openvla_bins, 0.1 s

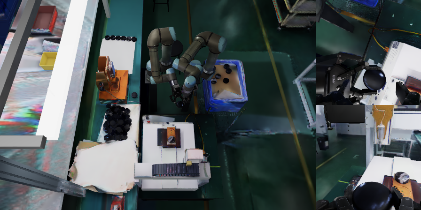R 193 -7 1909, 27 96 -8, -96 26 -12, 61. L 216 -61 1816, -3 35 93, 34 88 -32, 75. Camera 1963, 0 -45 -89

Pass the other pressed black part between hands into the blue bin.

128 128 128 128 128 129 141 128 128 128 128 128 128 217
